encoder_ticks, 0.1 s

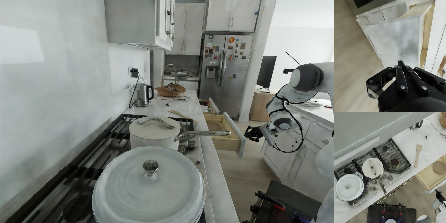R joints -54 38 -10 -108 85 128 -48, 423 -521 -116, 78 11 -62, 61 7 79, 0. Camera 196 586 426, 63 -69 -35, -73 -68 3
1428,2482,1934,819,3013,3500,1507,0

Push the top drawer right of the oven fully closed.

1422,2506,1936,851,3016,3505,1513,0
